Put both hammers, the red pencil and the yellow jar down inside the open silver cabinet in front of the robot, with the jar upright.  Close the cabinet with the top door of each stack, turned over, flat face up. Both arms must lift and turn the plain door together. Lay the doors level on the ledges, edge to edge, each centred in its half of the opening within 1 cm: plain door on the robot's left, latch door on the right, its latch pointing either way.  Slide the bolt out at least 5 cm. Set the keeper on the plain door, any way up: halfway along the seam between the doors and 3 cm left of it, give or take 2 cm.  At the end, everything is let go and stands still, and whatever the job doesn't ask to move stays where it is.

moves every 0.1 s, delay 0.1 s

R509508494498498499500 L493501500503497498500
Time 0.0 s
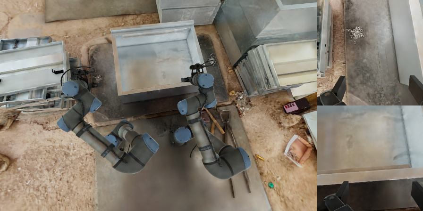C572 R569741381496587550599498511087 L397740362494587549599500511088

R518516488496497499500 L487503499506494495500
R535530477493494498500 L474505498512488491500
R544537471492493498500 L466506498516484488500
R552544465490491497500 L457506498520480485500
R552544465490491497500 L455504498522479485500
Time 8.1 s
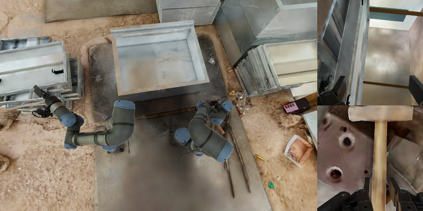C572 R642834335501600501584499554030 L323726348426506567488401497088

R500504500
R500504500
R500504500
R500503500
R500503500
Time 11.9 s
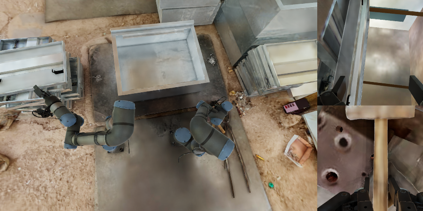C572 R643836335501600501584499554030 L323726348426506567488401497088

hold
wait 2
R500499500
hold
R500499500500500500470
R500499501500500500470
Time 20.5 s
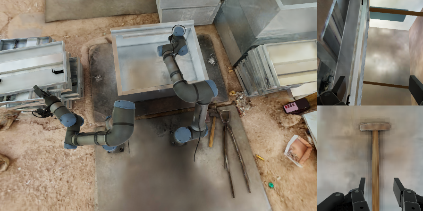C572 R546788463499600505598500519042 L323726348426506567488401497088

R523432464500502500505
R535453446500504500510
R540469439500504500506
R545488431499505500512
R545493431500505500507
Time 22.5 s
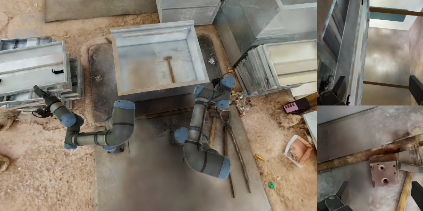C572 R621780350500600501599500490087 L323726348426506567488401497088

R538544441500505500500
R538544441500505500500
R537544441499505500500
R536543443499505500500
R535543444499505500500
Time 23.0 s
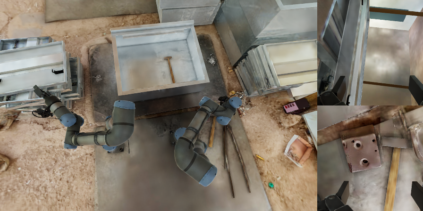C572 R638800324500600500598500482087 L323726348426506567488401497088

R528534455500504500500
R521526466500503500500
R510512484
R504506493
hold
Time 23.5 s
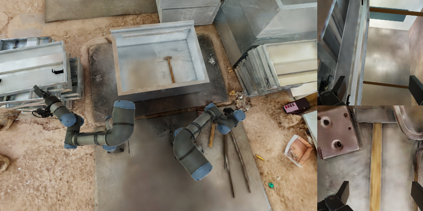C572 R646810310500600500597500477087 L323726348426506567488401497088

hold
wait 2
R500512501500500500488
R501524503500500500488
R502542506499501501465
R503551508499502501477
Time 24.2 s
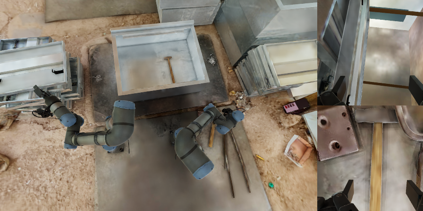C572 R647816311500600500597500477075 L323726348426506567488401497088

R502551506499502501469
R501543504500501500484
R501533502500500500491
R500530501
R500523500
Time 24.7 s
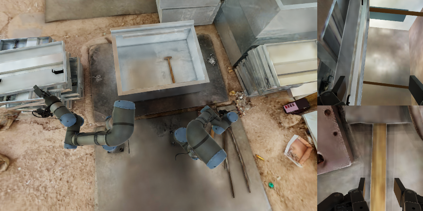C572 R647835313499600500597500476043 L323726348426506567488401497088

R499519499
R500514500
R500514500
R500508500
R500504499
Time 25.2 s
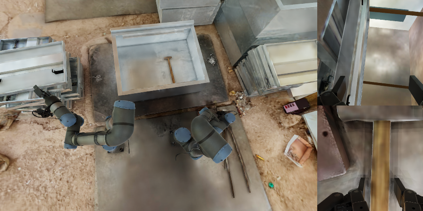C572 R647843313499600500597501476043 L323726348426506567488401497088

R500500499500500500460
R500500500500500500460
R500500500500500500460
R500500500500500500472
R500500500500500500474
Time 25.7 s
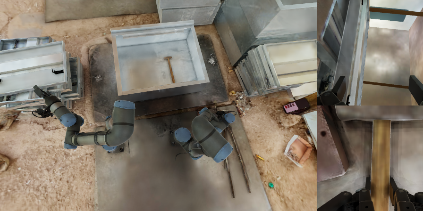C572 R647843313500600500597500476026 L323726348426506567488401497088

R500500500500500500474
R500500500500500500474
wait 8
R499499500501500506490
R499497500503500511490
R498494500505500520490
R498492500507500524490
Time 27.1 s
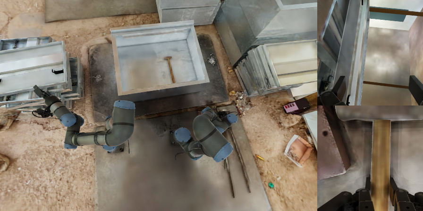C572 R647842313488599502596512476026 L323726348426506567488401497088

R496491502506500523490
R492491502505500518490
R485485505502500509490
R480479505501500502490
R484460505499500493490
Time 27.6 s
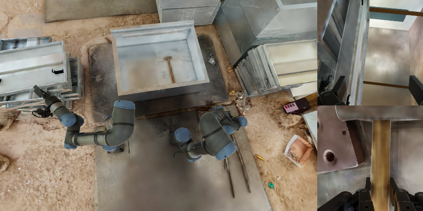C572 R643838314464593508590537478026 L323726348426506567488401497088

R491445502498500489490
R498425503496500484490
R498417504495500482490
R493413512496498481490
R487415518497497483490
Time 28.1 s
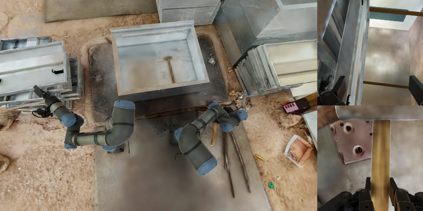C572 R639810316484599503596517477026 L323726348426506567488401497088

R475424532499494488490
R467431541500492491490
R457444552501490496490
R453451557501489497490
R449460562501490500490
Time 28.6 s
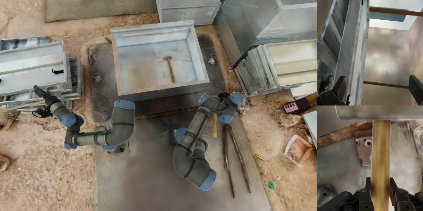C572 R626779332499600501599501488026 L323726348426506567488401497088

R448465564501490500490
R446472566501491500490
R444478567501492500490
R443485568501494500490
R443490568501495500490
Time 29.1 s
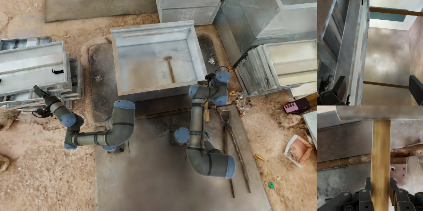C572 R601765361499600503600501502026 L323726348426506567488401497088

R443495569501496500490
R443497569501496500490
R443499570501497500490
R442499570501497500490
R443499570501497500490
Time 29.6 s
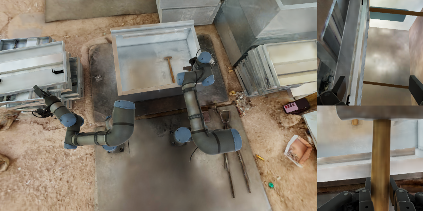C572 R575764392499600504600501508026 L323726348426506567488401497088

R443499569501497500490
R443499569501497500490
R442499569500497500490
R443500570500497500490
R443501569500497500490
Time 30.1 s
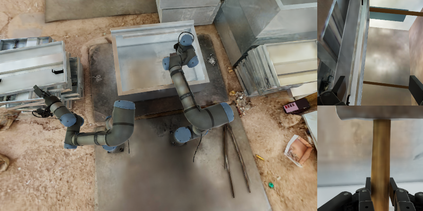C572 R549764423499600504599501513026 L323726348426506567488401497088

R444509567501497500490
R445515566501497500490
R453536557500497500490
R460550549
R475572530500498500490
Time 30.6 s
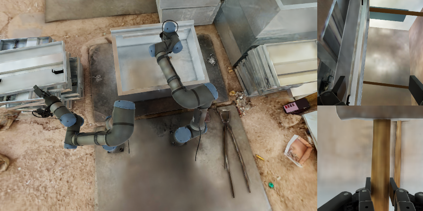C572 R525772451498600505598501518026 L323726348426506567488401497088

R483579520
R494587507
R497587504
R500577500
R500567501
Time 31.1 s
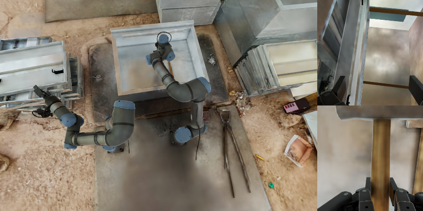C572 R519809458498600505598501519027 L323726348426506567488401497088

R500546501
R500535501
R500522500
R500520500
R500511500
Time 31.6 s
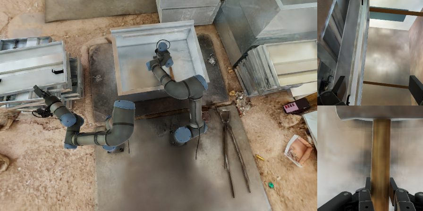C572 R519828458498600505598501519027 L323726348426506567488401497088

R500505501
hold
hold
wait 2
R500499500500500500522
R500499500500500500522
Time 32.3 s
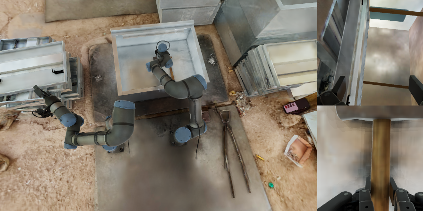C572 R519830458498600505598501519027 L323726348426506567488401497088

R500500500500500500522
R500500500500500500515
hold
hold
hold
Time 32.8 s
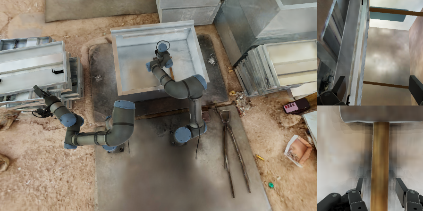C572 R519829458498600505598501519048 L323726348426506567488401497088

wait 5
R500485499
R500471499
R500444500
R500430501
R500417501
R500416501
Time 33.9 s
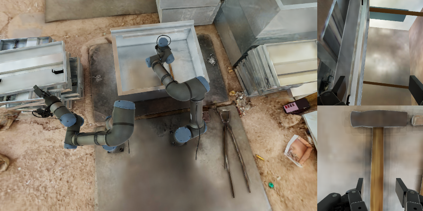C572 R519806458498600505598501519048 L323726348426506567488401497088

R503416499
R507417498500499500500
R524425492500495499500
R539431487500491499500
R559452480500487498508
